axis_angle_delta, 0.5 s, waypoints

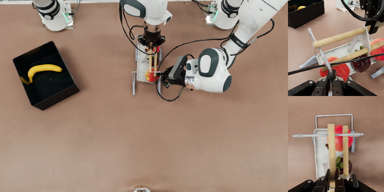R 285 58 164, -1 -5 -100, 2 100 -5, 13. L 416 103 115, -40 -72 -57, -87 48 0, 6. Camera 869 35 1044, -34 -1 -94, 0 100 -1

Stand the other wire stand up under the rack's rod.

right position: 0.0 0.0 0.9; rotation: -1.00 -0.04 -0.02 0.3; gripper: 0.0
left position: -0.7 0.8 0.7; rotation: 0.84 -0.25 -0.48 0.9; gripper: 0.0
